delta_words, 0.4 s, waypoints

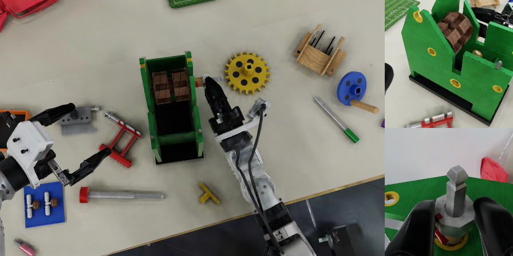R 31 717 273, -41 -23 88, -3 97 24, 25. L -167 606 153, 72 32 61, 64 0 -76, 81. Camera 835, 0 97 25, 100 0 0

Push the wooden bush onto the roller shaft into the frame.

R left 5 near 2 ccw 2 close 25 L tipaway 0 open 1
